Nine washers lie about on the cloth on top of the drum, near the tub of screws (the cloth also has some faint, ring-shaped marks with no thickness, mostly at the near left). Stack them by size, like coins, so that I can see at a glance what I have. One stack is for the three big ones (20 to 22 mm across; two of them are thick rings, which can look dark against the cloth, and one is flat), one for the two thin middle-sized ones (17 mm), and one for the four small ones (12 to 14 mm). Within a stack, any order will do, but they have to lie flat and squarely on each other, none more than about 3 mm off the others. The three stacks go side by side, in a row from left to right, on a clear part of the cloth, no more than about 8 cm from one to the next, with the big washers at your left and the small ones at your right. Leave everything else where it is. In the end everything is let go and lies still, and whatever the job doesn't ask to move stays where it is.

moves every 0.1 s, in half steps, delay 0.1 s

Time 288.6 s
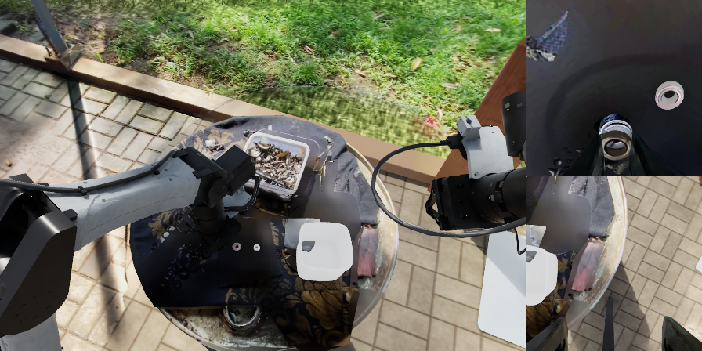C556 R568613310499592540600498508059 L473670320498600499576501435019

hold
hold
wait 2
L500502502500500500518
L500500502500500500518
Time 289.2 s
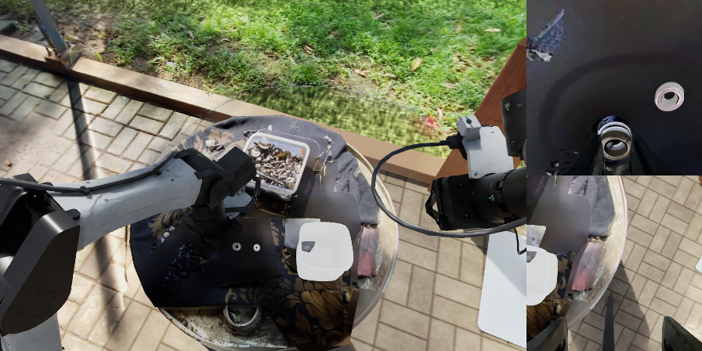C556 R568613310499592540600498508059 L474670320498600499576501435025

L500500500500500500510
hold
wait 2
L497472496
L495442495
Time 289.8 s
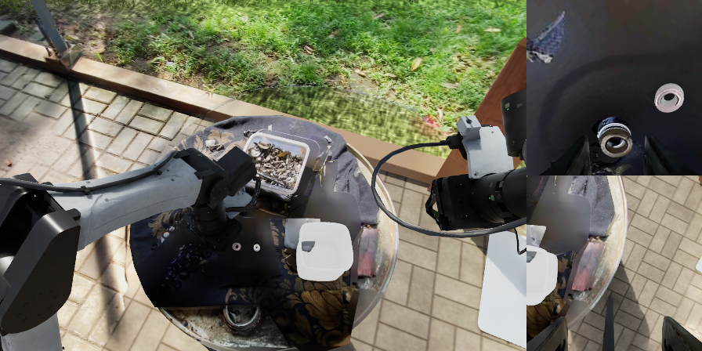C556 R568613310499592540600498508059 L474670320498600499576501435035

L493402495
L493370497505500495500
L476354502514494489500
L457354508520488486500
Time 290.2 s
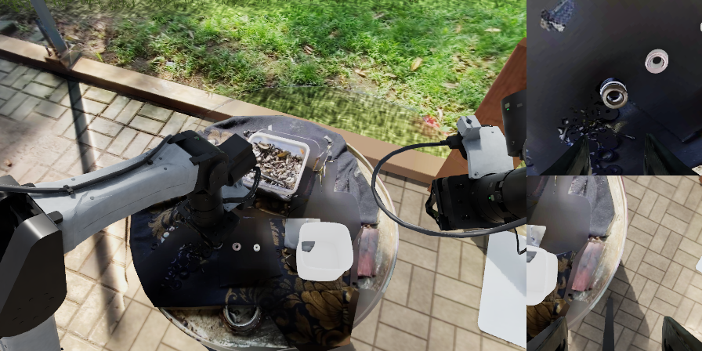C556 R568613310499592540600498508059 L472655318496600496576501435035

L424374507526480487500
L397394514528470489500
L377410508529466491525
L368426501525464493525
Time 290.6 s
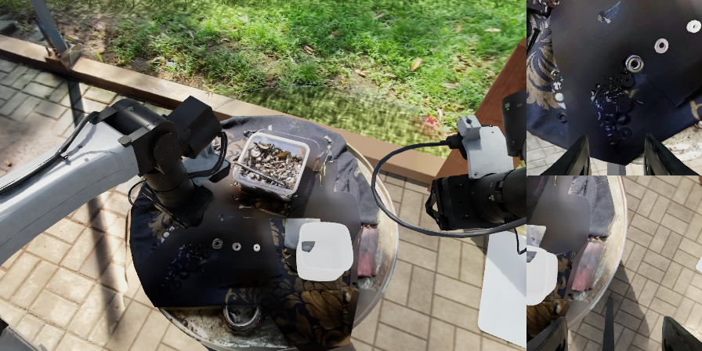C556 R568613310499592540600498508059 L460636321505599510584501445048

L367432497526464495512
L369432497526466495500
L373432492526466495500
L374434490524468496500
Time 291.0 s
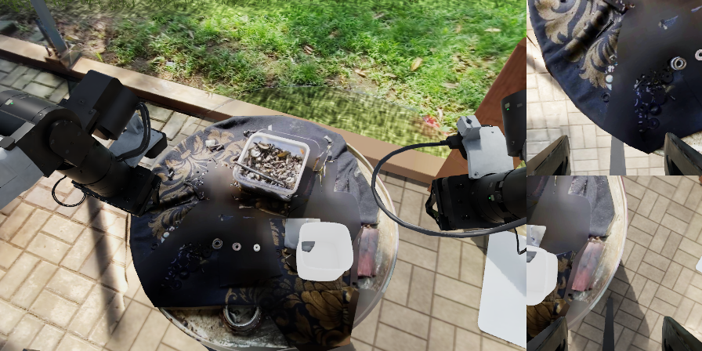C556 R568613310499592540600498508059 L441623323508596527594502466060

L388444486520474498500
L401452483516480499500
L440470484510490500500
L471482485
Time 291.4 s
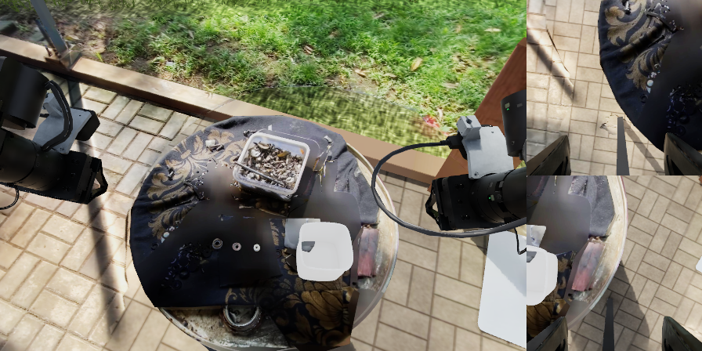C556 R568613310499592540600498508059 L424616322504593538598503482060

L492488487
L494490487
L492490487
L492490487
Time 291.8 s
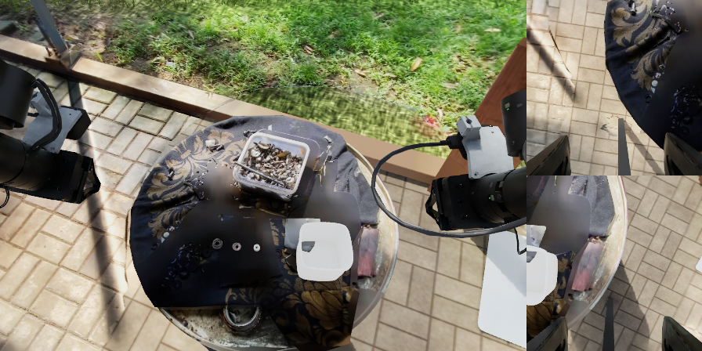C556 R568613310499592540600498508059 L424615322505593538598503481060

L492490487
L492490487
L492490487
L492492489
L495494493
L497500496
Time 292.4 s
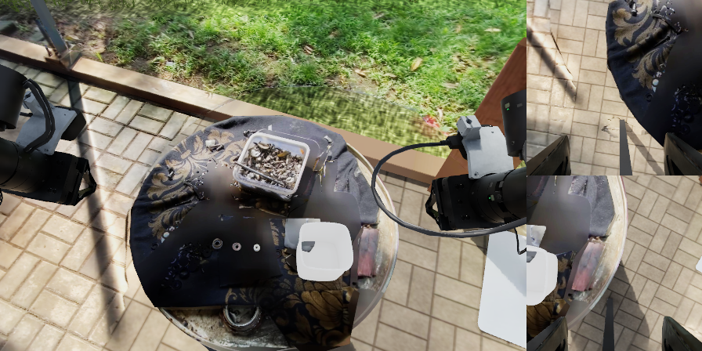C556 R568613310499592540600498508059 L423614321504592539598504480060

hold
hold
hold
hold
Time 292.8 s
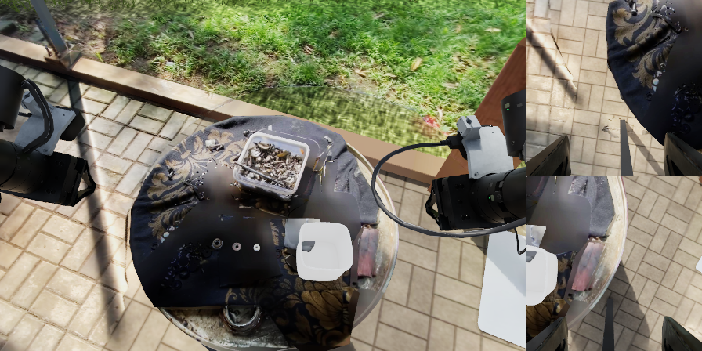C556 R568613310499592540600498508059 L423614321504592539598504480060

hold
hold
hold
hold
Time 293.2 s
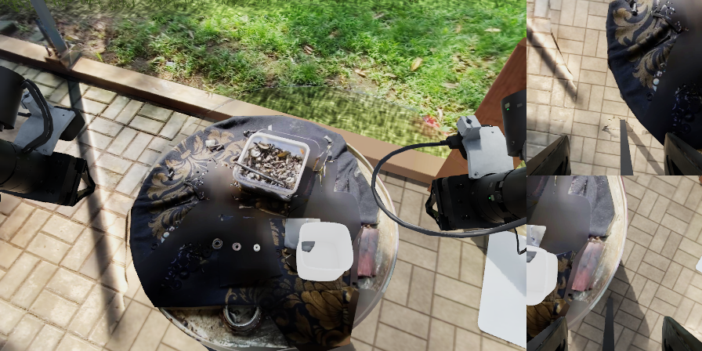C556 R568613310499592540600498508059 L423614321504592539598504480060

hold
hold
hold
hold
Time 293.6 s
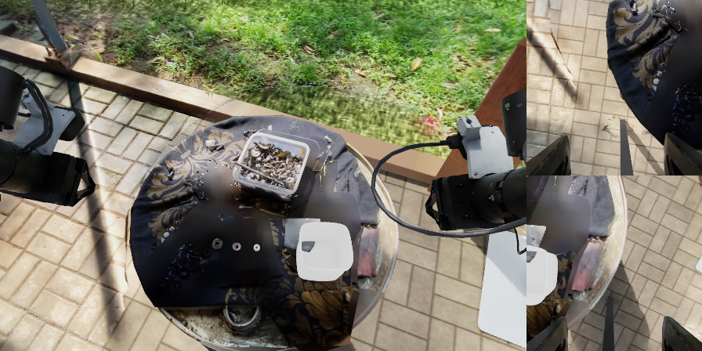C556 R568613310499592540600498508059 L423614321504592539598504480060

done
